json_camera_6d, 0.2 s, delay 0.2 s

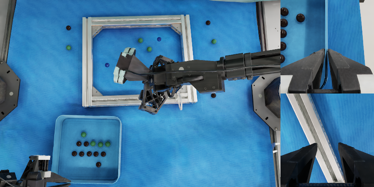R 23 -13 727, -24 13 96, 31 -93 21, 28. L -207 248 686, 71 16 69, -2 98 -21, 3. Camera 791, 3 -21 -98
{"right": {"position": [0.023, -0.013, 0.727], "rotation": [-0.918, -0.351, -0.185, 0.312, -0.927, 0.208], "gripper": 0.028}, "left": {"position": [-0.207, 0.248, 0.686], "rotation": [0.704, -0.138, -0.697, -0.017, 0.978, -0.210], "gripper": 0.003}}

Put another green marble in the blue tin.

{"right": {"position": [0.073, -0.041, 0.753], "rotation": [-0.913, -0.381, -0.150, 0.346, -0.914, 0.213], "gripper": 0.028}, "left": {"position": [-0.207, 0.248, 0.686], "rotation": [0.704, -0.136, -0.697, -0.018, 0.978, -0.208], "gripper": 0.000}}
